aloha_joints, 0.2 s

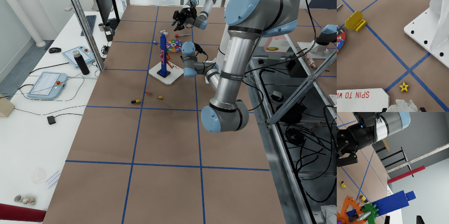R joints 24 -78 108 2 84 -49, 384 -91 341, 43 89 -14, 42 -6 90, 40. L joints -24 -107 -112 -127 -119 45, 267 98 157, -12 -52 -84, -77 58 -26, 46. Camera 383 1114 1006, 2 -57 -82, -100 -4 0
[-0.426, -1.862, -1.963, -2.220, -2.079, 0.791, 0.53, 0.411, -1.368, 1.890, 0.028, 1.465, -0.860, 0.46]

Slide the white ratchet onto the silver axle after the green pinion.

[-0.488, -1.855, -1.941, -2.636, -2.164, 0.828, 0.07, 0.427, -1.403, 2.064, -0.090, 1.637, -0.441, 0.45]
